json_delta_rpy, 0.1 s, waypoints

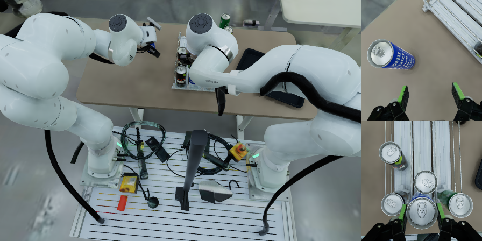R 337 -8 168, 35 -1 -94, -1 -100 1, 54. L 476 229 99, 47 -17 -86, -55 -82 -14, 84. Camera -305 16 907, 43 3 -90, 8 -100 1

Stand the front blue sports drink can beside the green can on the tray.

{"right": {"position": {"x": -20.5, "y": -0.3, "z": 24.6}, "rotation": {"roll": -0.1, "pitch": 0.2, "yaw": 0.1}, "grip": 0.16}}
